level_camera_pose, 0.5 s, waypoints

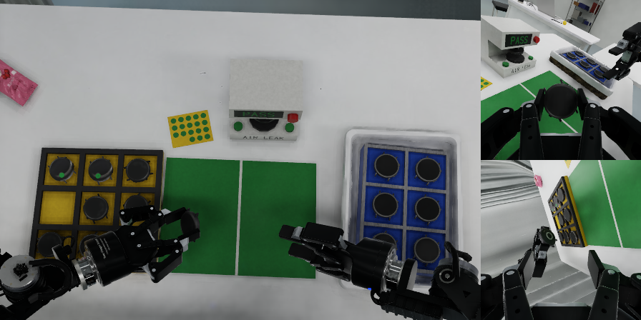R 78 942 144, -87 38 31, 28 91 -30, 64. L -87 960 175, 87 25 44, 50 -34 -79, 46. Camera 1101, 0 96 28, 100 0 0
R520735286413538531528591470064 L478740294587525544550466421046

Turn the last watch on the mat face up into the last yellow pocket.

R536737294440574530576565491064 L449751315555572541571484432028
